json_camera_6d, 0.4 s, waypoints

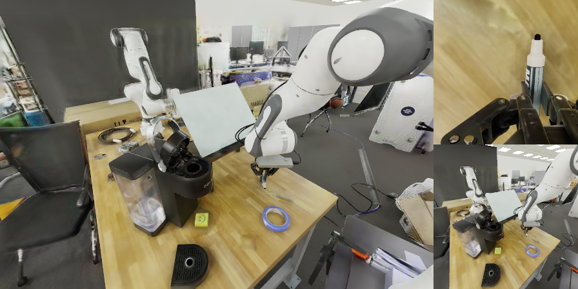R 227 169 856, 2 85 53, -100 0 5, 18. Camera 617, -3 -86 -51
{"arm": {"position": [0.227, 0.169, 0.856], "rotation": [-0.040, 0.528, -0.848, -0.999, 0.000, 0.047], "gripper": 0.018}}

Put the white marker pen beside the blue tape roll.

{"arm": {"position": [0.232, 0.138, 0.829], "rotation": [-0.058, 0.509, -0.859, -0.998, -0.007, 0.063], "gripper": 0.000}}
